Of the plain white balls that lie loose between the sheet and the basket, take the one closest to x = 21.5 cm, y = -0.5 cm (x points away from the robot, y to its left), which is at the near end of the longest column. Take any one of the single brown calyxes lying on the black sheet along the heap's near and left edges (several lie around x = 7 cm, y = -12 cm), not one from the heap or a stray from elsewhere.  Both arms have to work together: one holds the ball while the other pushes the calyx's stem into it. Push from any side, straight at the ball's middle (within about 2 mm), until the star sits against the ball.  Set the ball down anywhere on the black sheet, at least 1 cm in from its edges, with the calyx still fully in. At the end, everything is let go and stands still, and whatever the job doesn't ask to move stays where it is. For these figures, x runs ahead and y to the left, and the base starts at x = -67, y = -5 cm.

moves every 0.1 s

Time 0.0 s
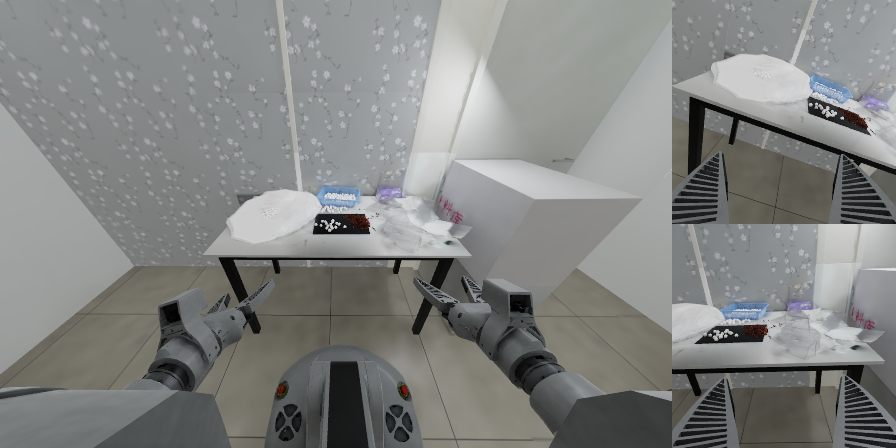C532 R567601334499533594600502500119e546563171 L440607333503539592595470510119e452561171 E500533

B505501499 E500498
B510501499
B515502499
B518502500
B520502500
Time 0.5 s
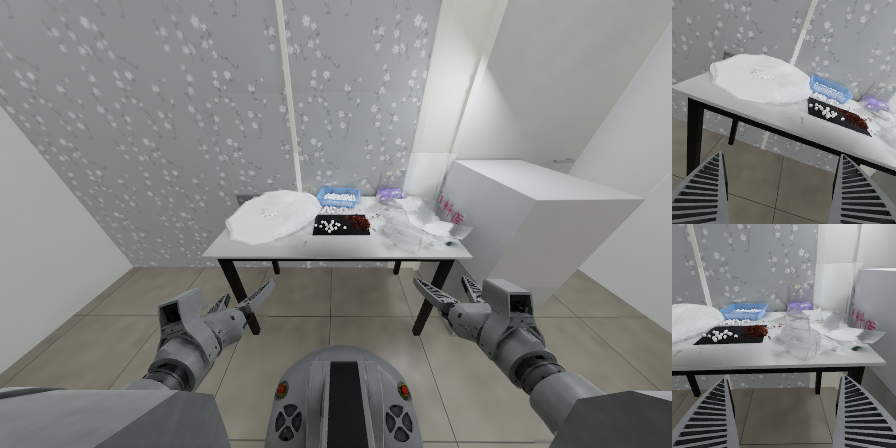C534 R570602337497533594600502503119e552564174 L443608333501539592595470512119e459562171 E500533

B521503500
B522503500
B522503500
B522503500
B522503500
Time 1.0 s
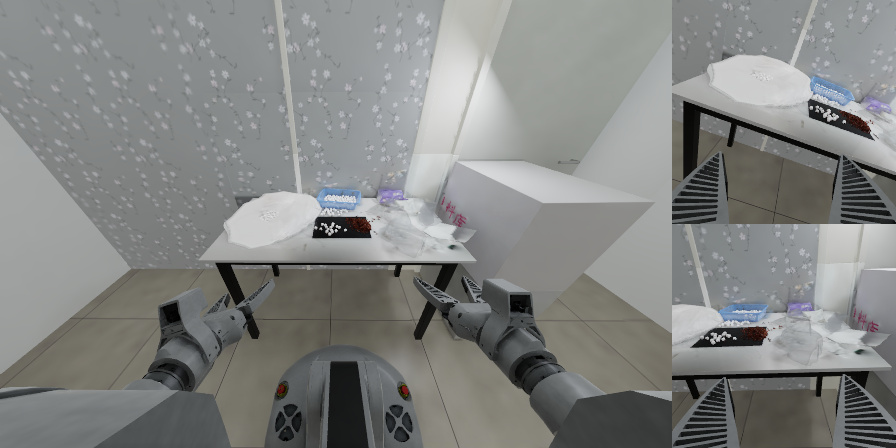C533 R572598335497533594600502502119e554560172 L445604331501539592595470512119e460558169 E500533

B522503500
B522503500
B522503500
B522503499
B522503500
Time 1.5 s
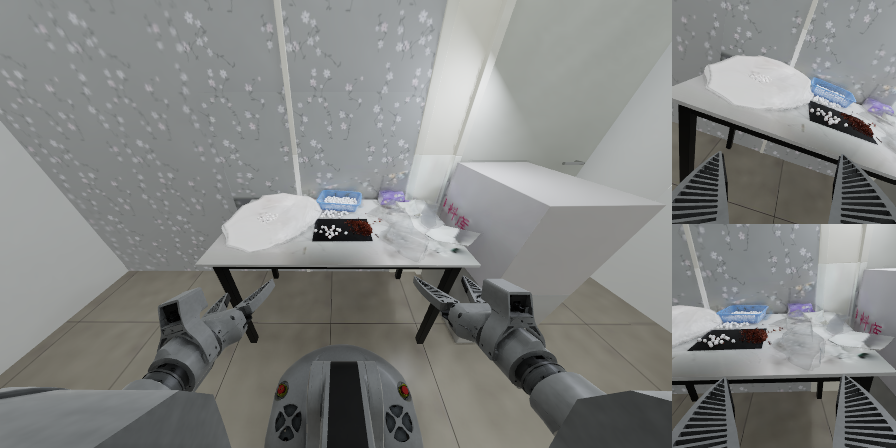C532 R569599338498533594600502502119e551561175 L443605335502539592595470511119e457560173 E500533

B522503500
B521503500
B521503500
B521503500
B522504500
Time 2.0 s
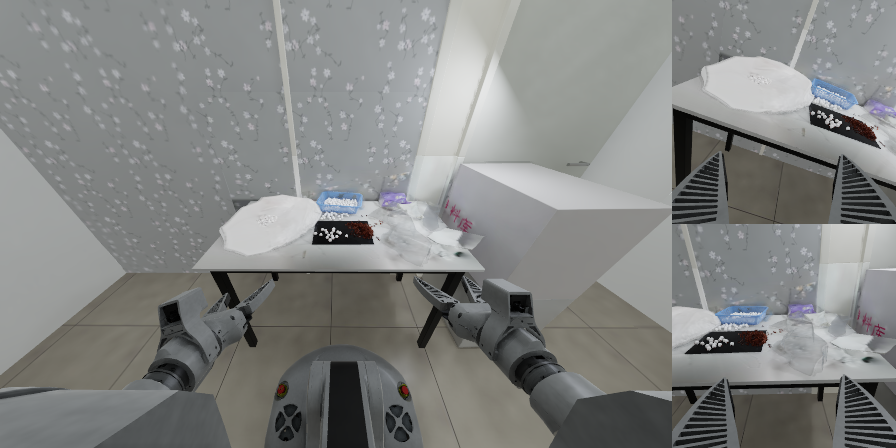C533 R572601339497533594600502502119e554562176 L445607336501539592595470511119e460561174 E500533

B522504500
B522504500
B522503500
B522503500
B522503500
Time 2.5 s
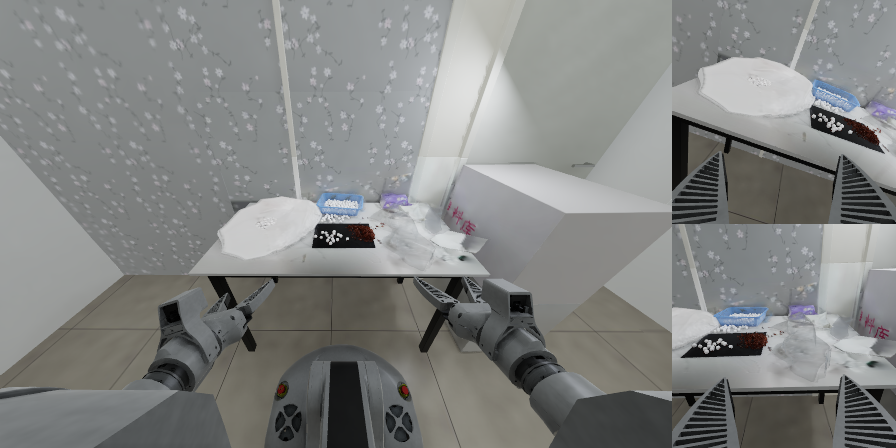C533 R568601337498533594600502502119e549563174 L442607334502539592595470511119e456561172 E500533

B522503500
B522503500
B522503500
B522503500
B521503500
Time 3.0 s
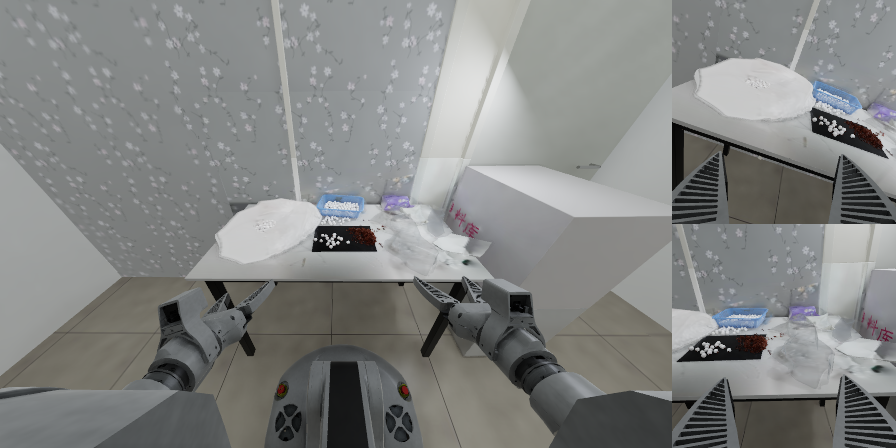C533 R569598338498533594600502501119e549560175 L442604336502539592595470510119e456558174 E500533

B521503500
B521503500
B522503500
B522503500
B522503500
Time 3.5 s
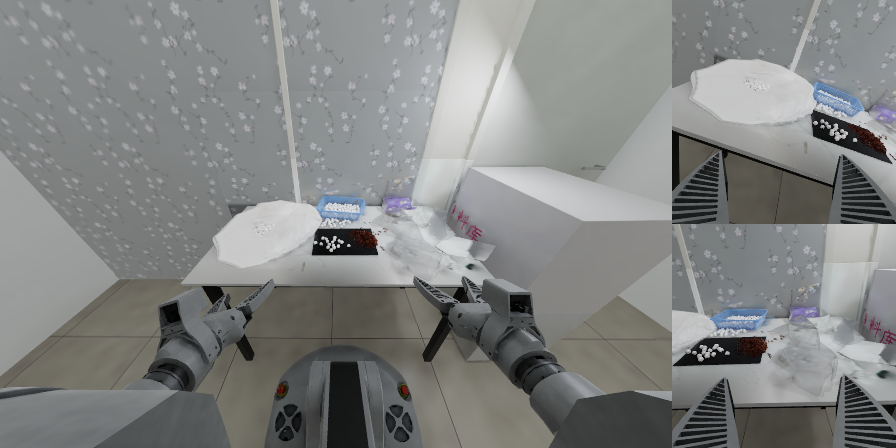C533 R568600337497533594600502502119e550562174 L441606334501539592595470511119e456561172 E500533

B522503500
B522504500
B522504500
B522504500
B522503500
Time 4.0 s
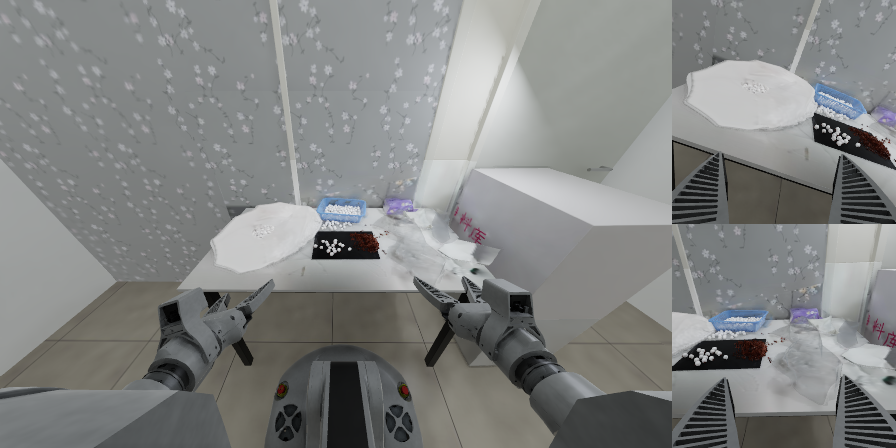C533 R567602335498533594600502501119e547564173 L440608334502539592595470510119e453562172 E500533

B522503500
B522503500
B521503500
B521503500
B521503500
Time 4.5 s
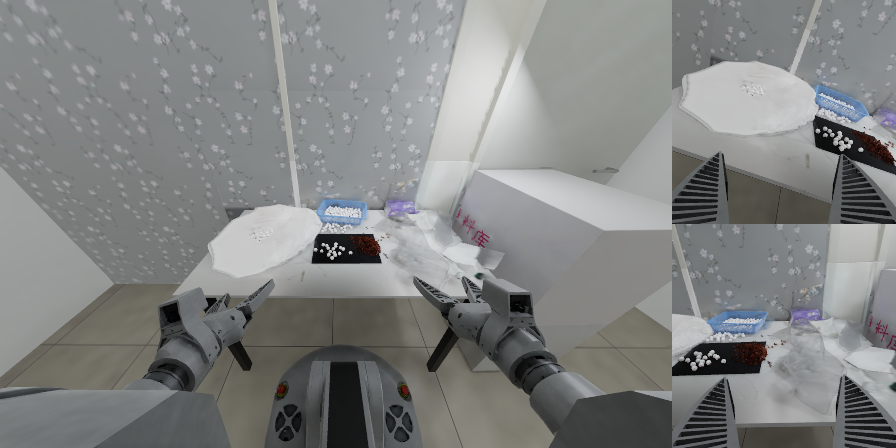C533 R567600334497533594600502502119e549562171 L440606331501539592595470511119e455561169 E500533

B522503500
B522503500
B522503500
B522503500
B522503500
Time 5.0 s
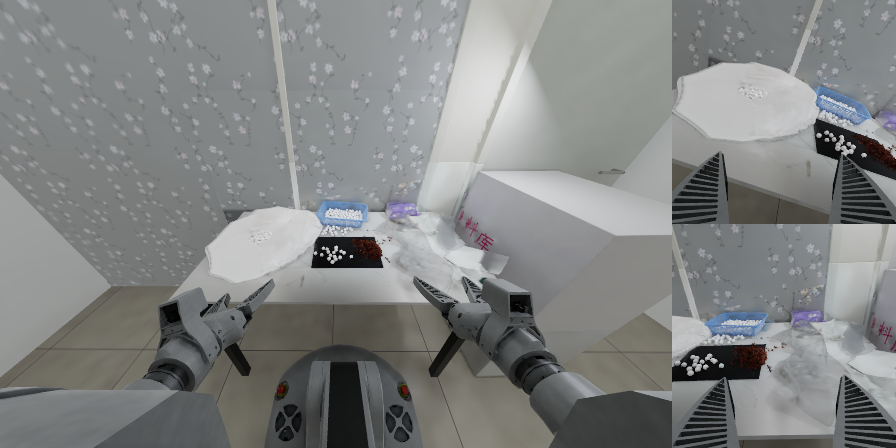C533 R567600337498533594600502501119e548562174 L441606335502539592595470510119e454561173 E500533

B522503500
B522503500
B522503500
B522503500
B521504500
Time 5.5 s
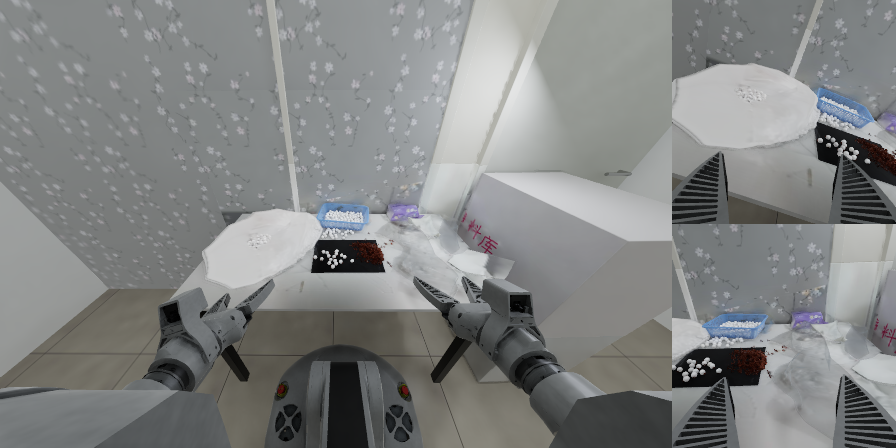C532 R570599338498533594600502501119e550561175 L443605336502539592595470510119e457559174 E500533

B521504500
B521504500
B522503500
B522503500
B522503500
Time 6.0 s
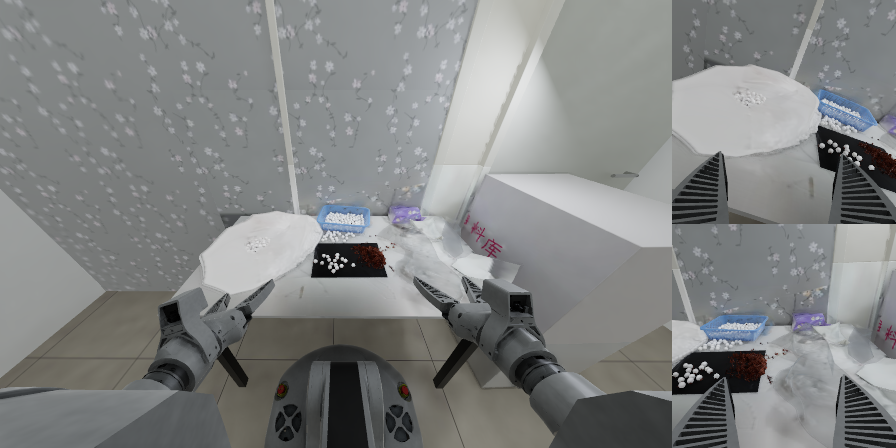C533 R570603337497533594600502503119e553565174 L443609333501539592595470512119e459563171 E500533

B522503500
B522503500
B522503500
B522503500
B522503499
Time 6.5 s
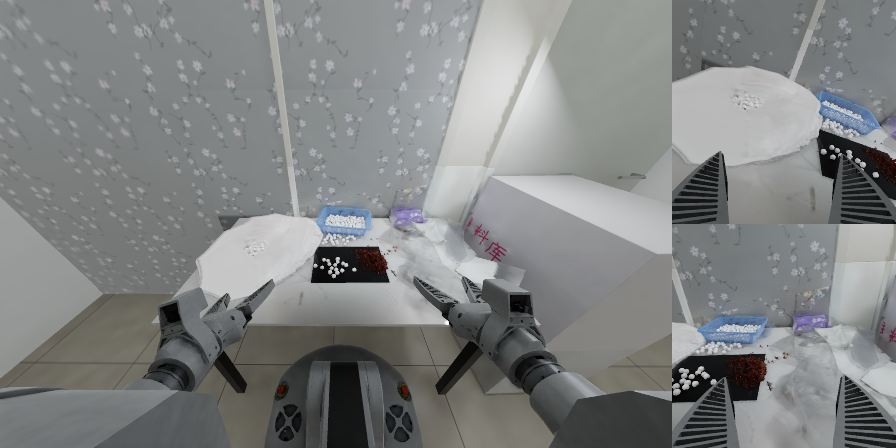C533 R568600338497533594600502502119e550562175 L441606334501539592595470512119e457561172 E500533

B522503500
B522503500
B521503500
B521503500
B521503500
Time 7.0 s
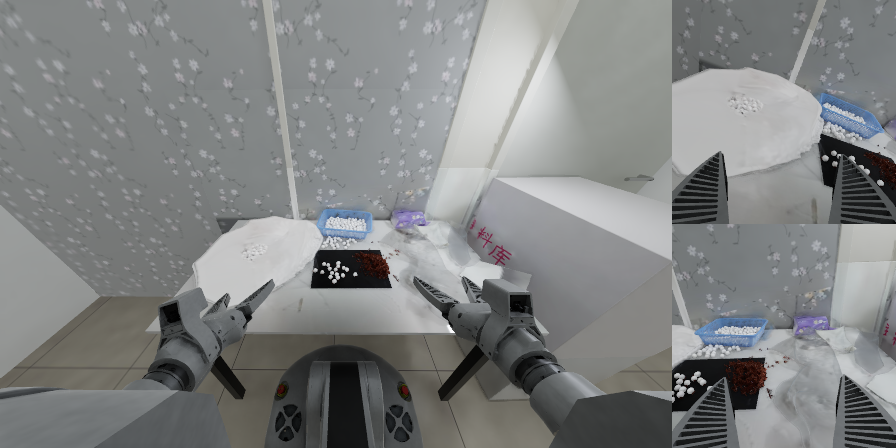C533 R569602336498533594600502501119e550563173 L442608334502539592595470511119e456562172 E500533

B522503500
B522503500
B522503500
B522503500
B522504500
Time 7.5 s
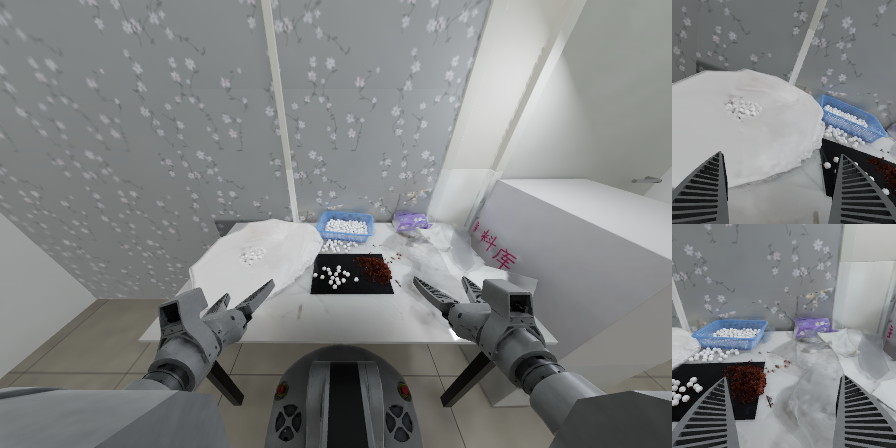C534 R569602336497533594600502503119e552564173 L443608333501539592595470512119e458562170 E500533

B522504500
B517503500
B512502500
B507502500
hold
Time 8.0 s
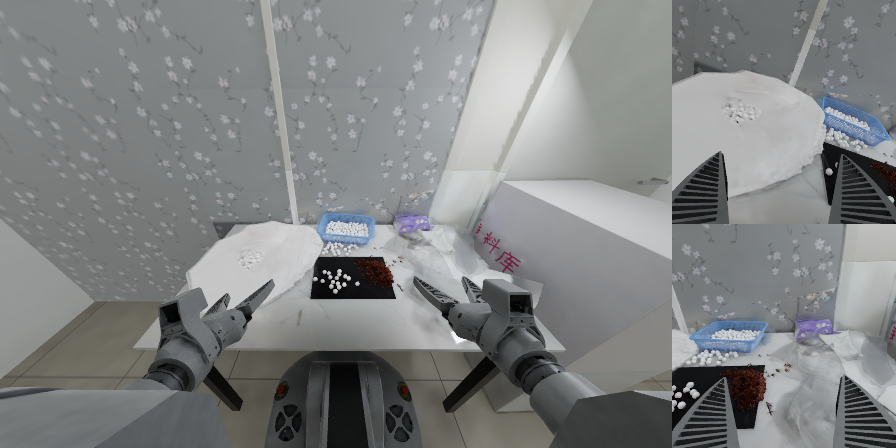C533 R567598341497533594600502502119e549560178 L440604338501539592595470511119e455559177 E500533

hold
hold
hold
L513500511499510504460
L526500521497521507460
L539495531497528509460e427561551
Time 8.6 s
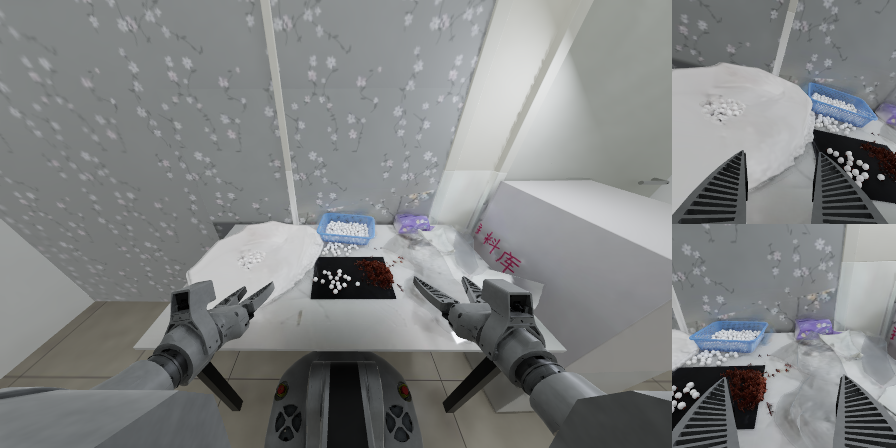C533 R567598341497533594600502502119e549560178 L444606341512543590597475499075e447567181 E500533

L543493536498530510460e415559573
L543493537498531511460
L539494537498531512476
L537493537498531512490
L535494536498531512500
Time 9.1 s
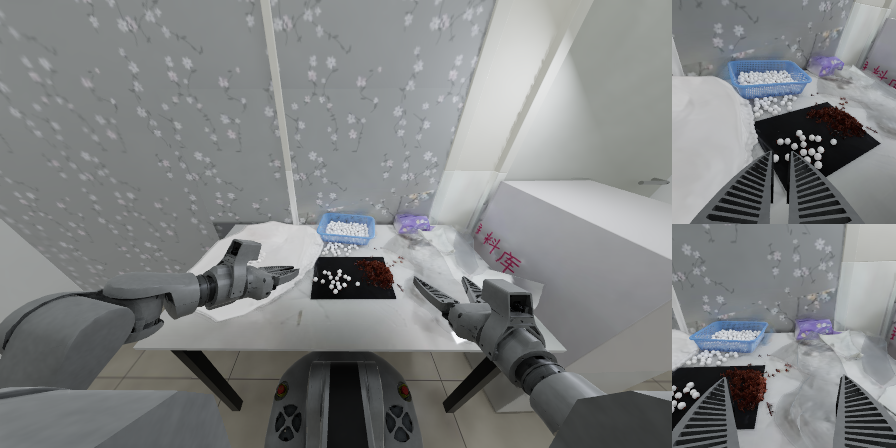C533 R567598341497533594600502502119e549560178 L469606358551555566582490444016e404583230 E500533

L532494536498530513500e436452605
L530495537498530513500e449434603
L527495538500529513500
L526494538501528512500
L526495537500523518500
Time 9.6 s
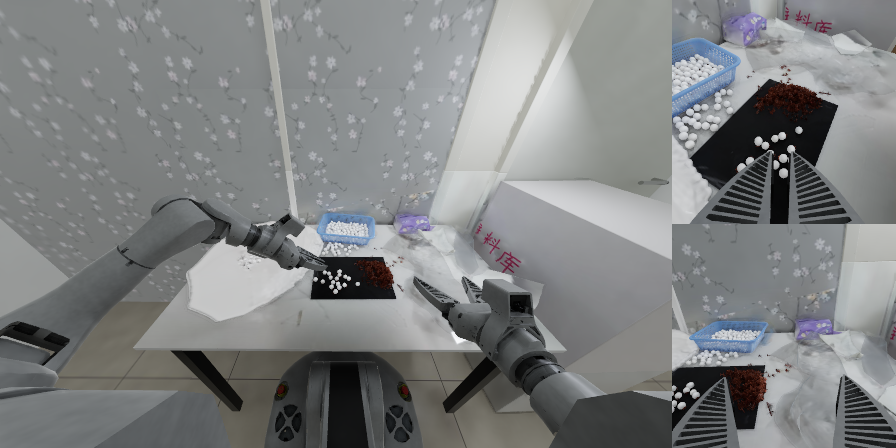C533 R567598341497533594600502502119e549560178 L488612367565570529546495411016e386558276 E500533

L530496536500519523500e534443603
L539502530498517528500e559440608
L544505528498516532500e584431607
L547507524498515534500e605426593
L548507522499515533500e623425571
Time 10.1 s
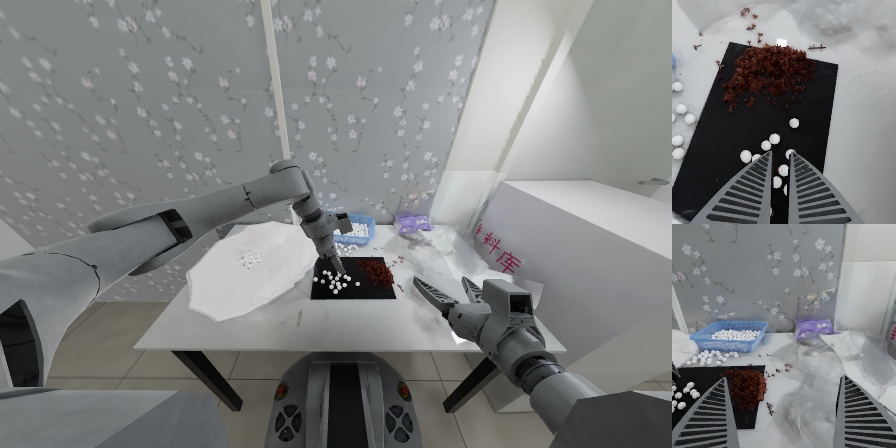C533 R567598341497533594600502502119e549560178 L506625373529596503518498402016e418534320 E500533

L544501519500512526500e618436541
L540498516501510519500
L532502507499508513500
L525503504499506510500
L515501502500504505500
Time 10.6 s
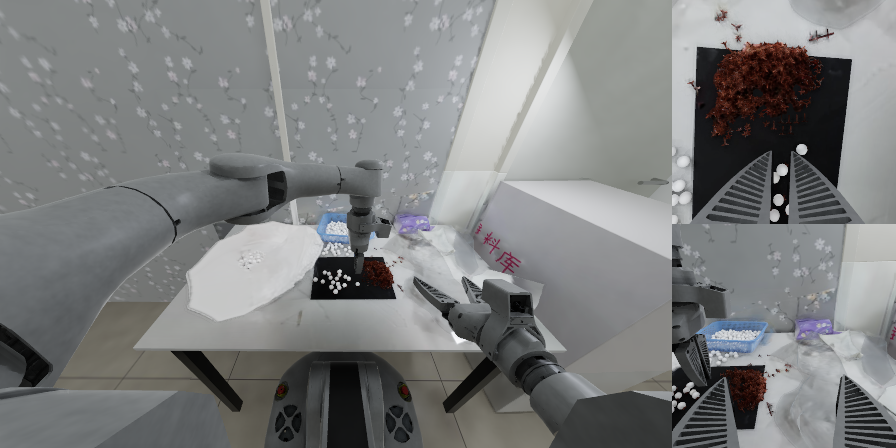C533 R567598341497533594600502502119e549560178 L519629378500600499506499400016e462516328 E500533

L509498501e512492497
L502499501e501493499
L502498501
L501499499
hold
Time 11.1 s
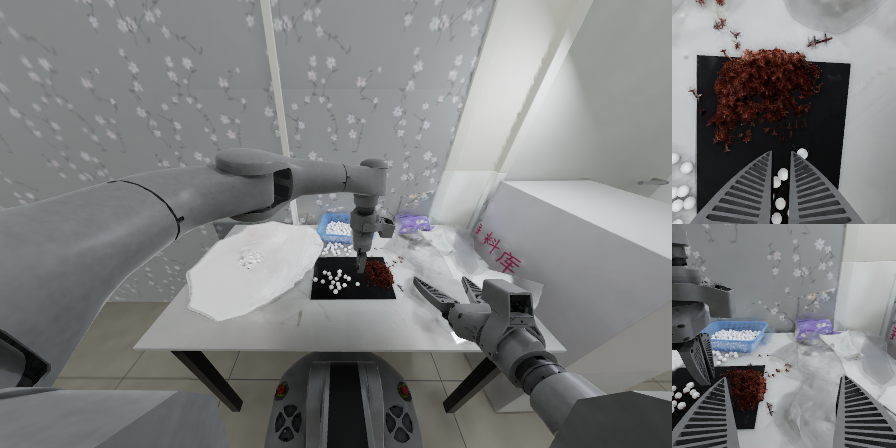C533 R567598341497533594600502502119e549560178 L520628378500600500504500400016e465515328 E500533

hold
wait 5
L499509500500502500500
L499517500500503500500
L498521499
L498521501
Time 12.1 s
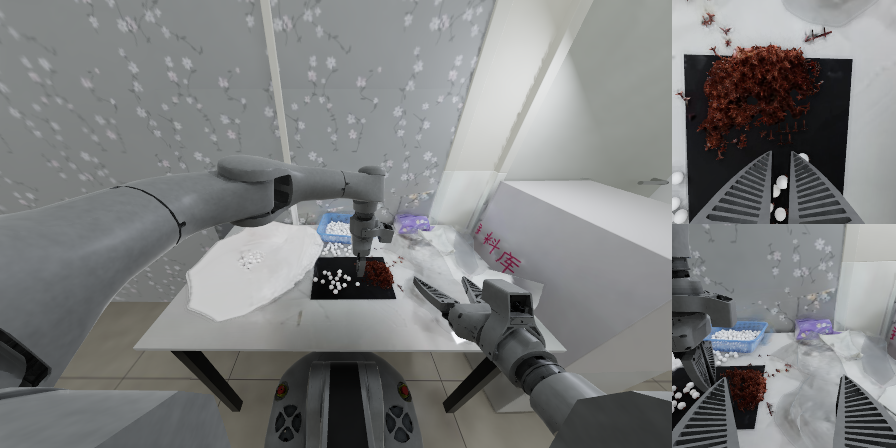C533 R567598341497533594600502502119e549560178 L520634378500600499502499400016e465518328 E500533

L498518501e505502499
L499516500e505500498
L502506503
L501506501
L502505499
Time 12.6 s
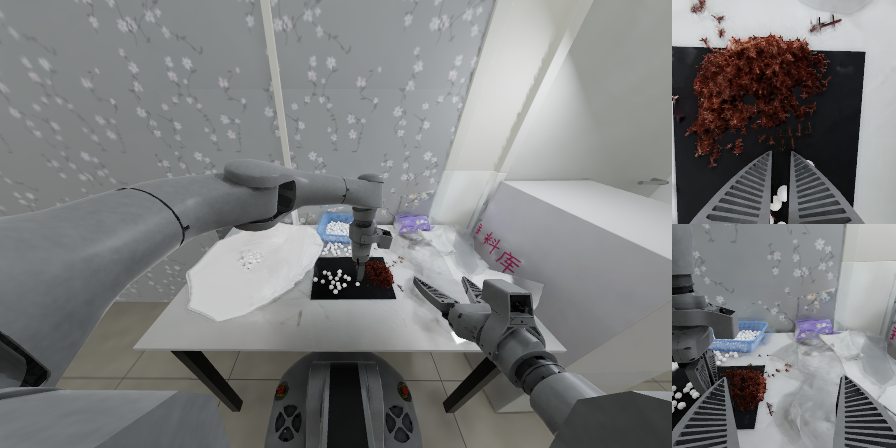C533 R567598341497533594600502502119e549560178 L520639378500600499502499400016e467519327 E500533

L503503499
L504502500
L503502499e507495498
L502502499e504495498
L502499502
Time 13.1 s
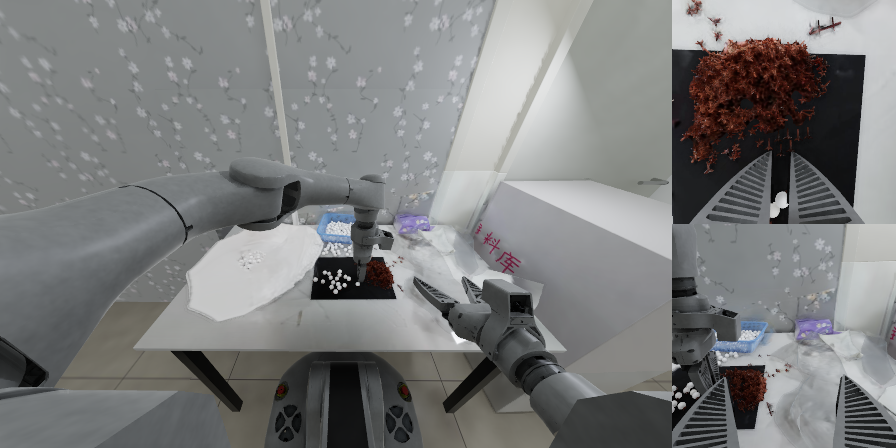C533 R567598341497533594600502502119e549560178 L521640378500600499502499400016e470519327 E500533

hold
hold
hold
L500500501501501500490
L500500500501501500490
hold
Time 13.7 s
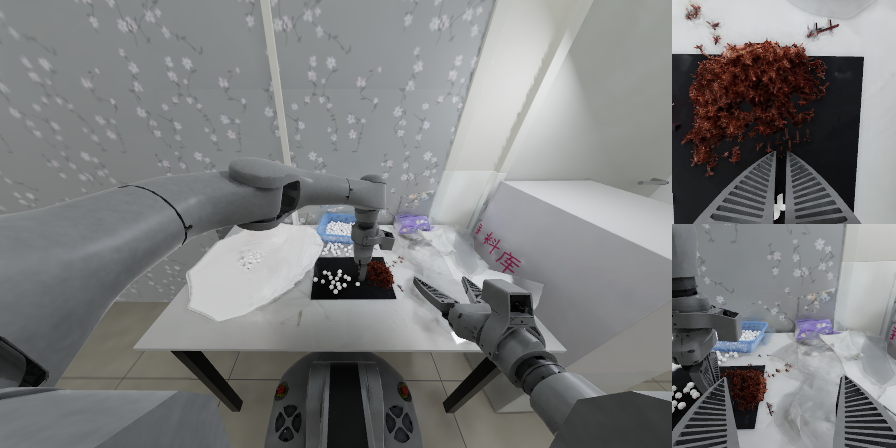C533 R567598341497533594600502502119e549560179 L522640378500600500500500400007e469518327 E500533

hold
hold
R490504510499499500460 L498488501
R479508520499498500460 L498476500500500499500
R471508532499496499460 L497464502501500495500
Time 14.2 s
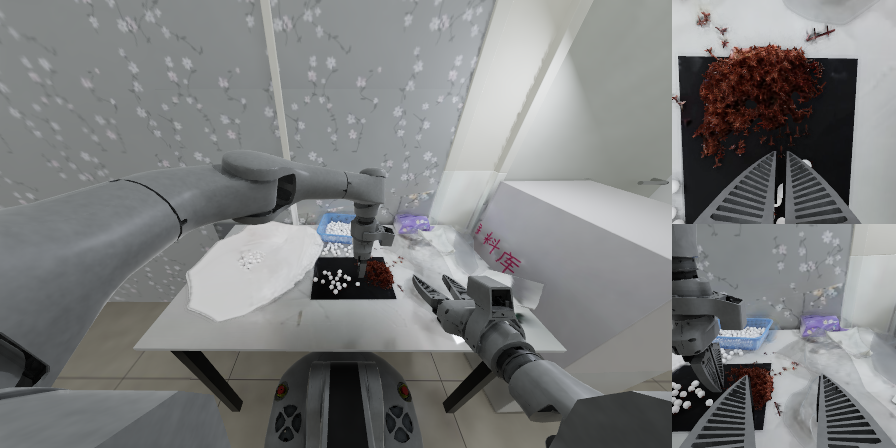C533 R561601346495536593600502504070e550567184 L521634378502600500500500400007e464515327 E500533

R466510538498495498460 L496460502502501492500
R462510544499495498460 L478469507503501491500
R460510548499495499480 L465480510503501490500
R460510549499495499495 L458487511503501490500
R460509550499495498500 L459489510503501490500
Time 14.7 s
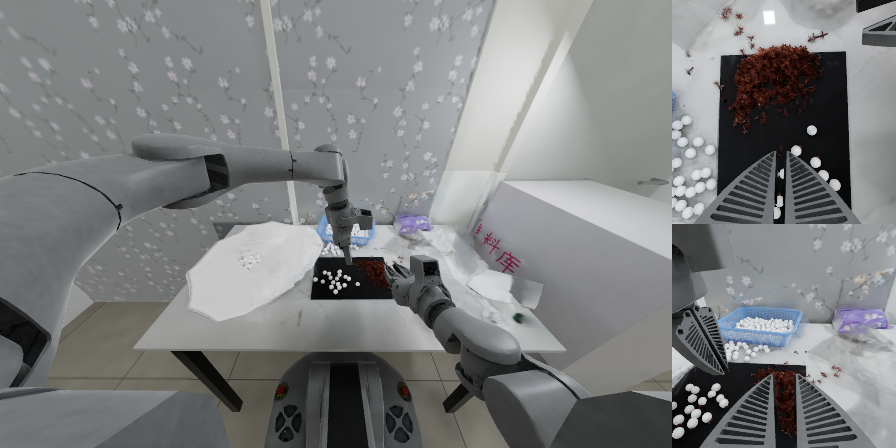C533 R539610366487541590599502514021e552590208 L509622382518598506498506400007e435510328 E500533

R460510549499495498500 L459490510502501490500
R460510549499495498500 L460491509502501489500
R460510549498495499500 L460491509503501490500
R460510550498496499500 L459491510503501490500
R459511548498496499500 L459490510503501490500
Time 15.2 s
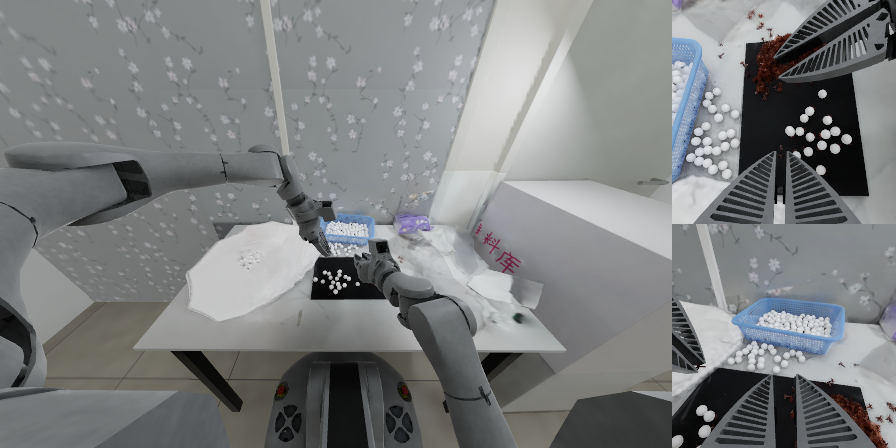C533 R517619389479546586597501523021e545599236 L489617388535593510498512401007e408511317 E500533

R458513546498496499500 L459491510503501490500
R464513537497504499500 L463492509503501491500
R469511530496512499500 L465492509502501492500
R471510522495512500500 L479495504501501495500
R473508518496510500500 L493499501
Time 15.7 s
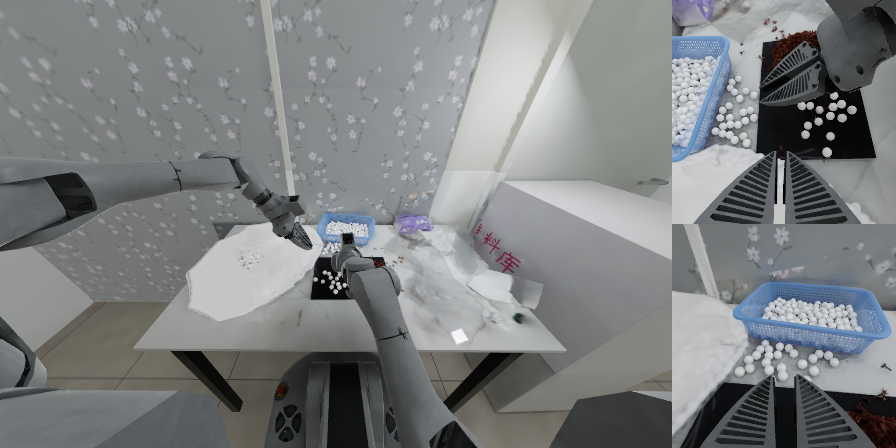C533 R502629403491554583599500511021e528594252 L474613392547588513498516401007e396513308 E500533

R480505514498507500500e483489519
R483502511499505501500e494494517 L502500499
R494499508 L502500499
R495495505 L502499499
R497495503
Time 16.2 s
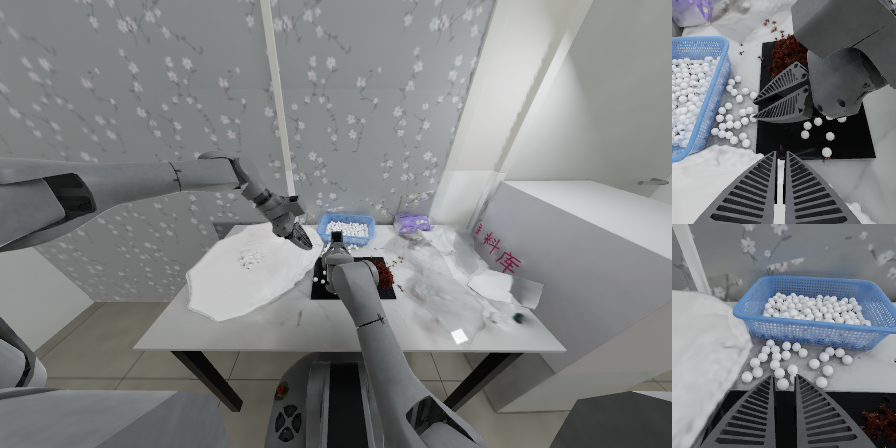C533 R497631406496556582600500505021e524590257 L474613392547587513498516401007e396513308 E500533

R498496502
R498496502
R498496502
R499497502
R499498501
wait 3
R499505505
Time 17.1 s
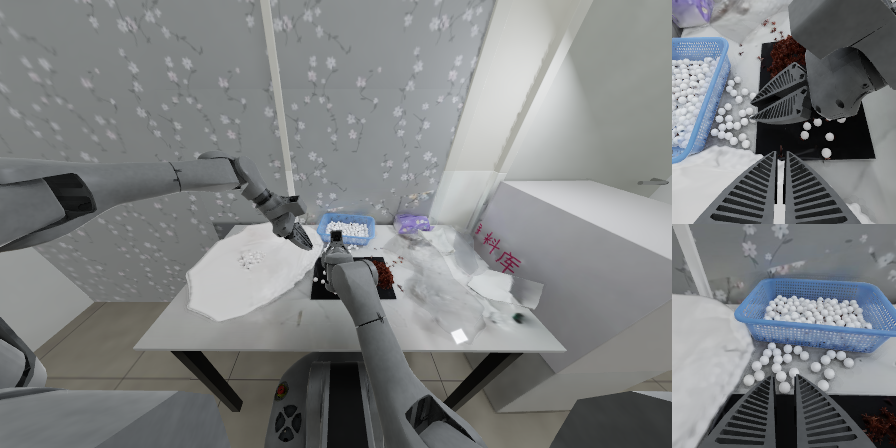C533 R496631406496556583600500505021e524591258 L474613391547587513497516401007e396513308 E500533

R499511510
R501514510
R500513508e514507512
R501511506e517508512
R506508508
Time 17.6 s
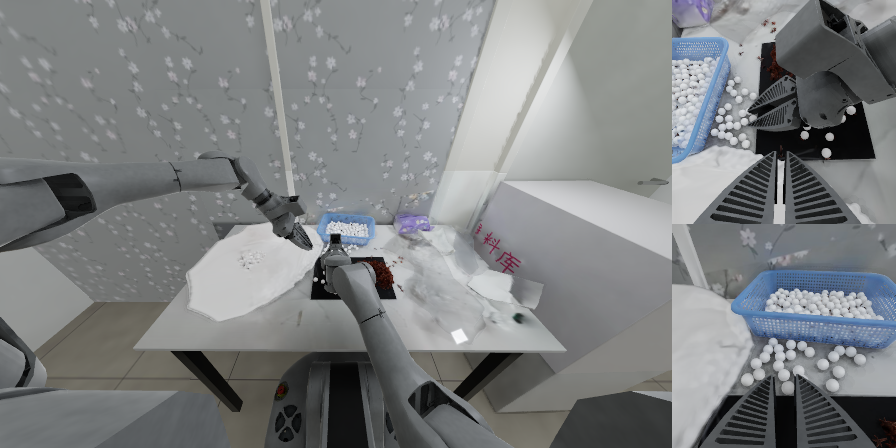C533 R495637410495556583600501505021e528592262 L474613391547587513497516401007e396513308 E500533

R503506505
R502505503
R502503502e510504506
R502502501e509504506
R504500502
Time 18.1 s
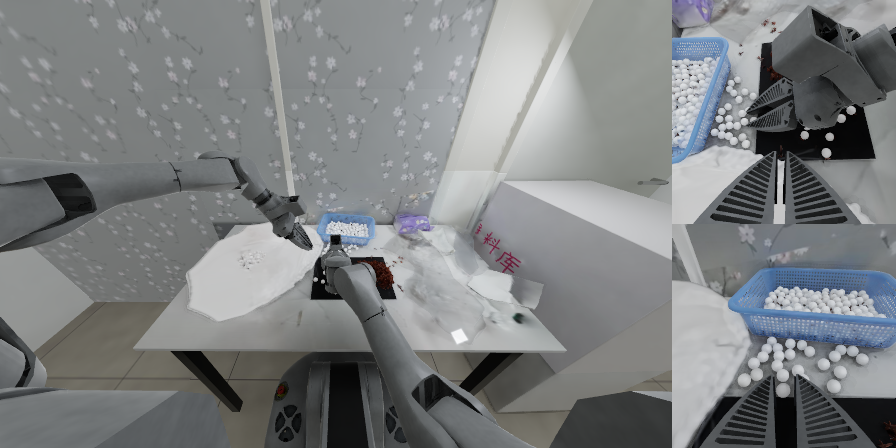C533 R496638411495556583600501505021e530593264 L474613391547587513497516401007e396513308 E500533

R502500501
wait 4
R500500499
R499501498
R499501498
Re504501502
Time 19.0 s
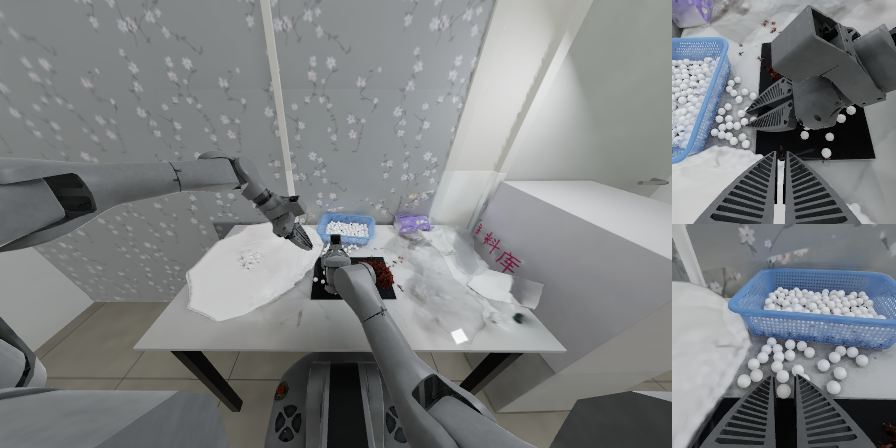C533 R496638411496556583600500505021e530593264 L474613391547587513497516401007e396513308 E500533

Re504501502
hold
hold
hold
hold
R499499500500500500489
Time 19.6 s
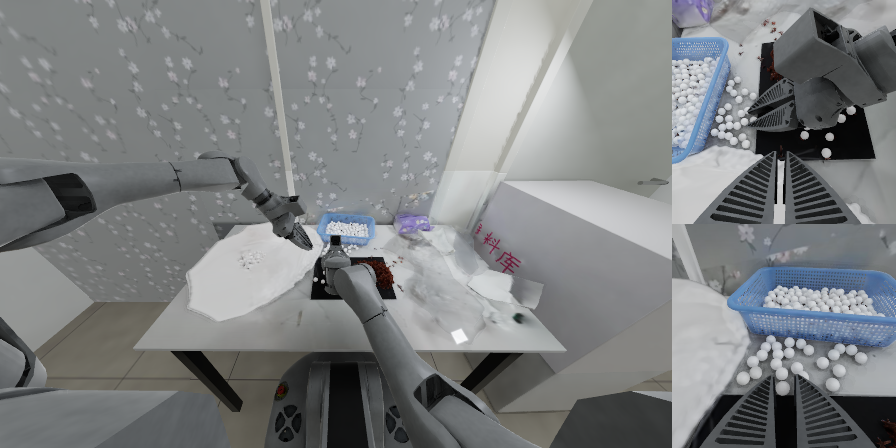C533 R496639411496556583600500505021e531594264 L474613391547587513497516401007e396513308 E500533

R499499500500500500489
hold
hold
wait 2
R500490497500499500500
R500480494500497500500
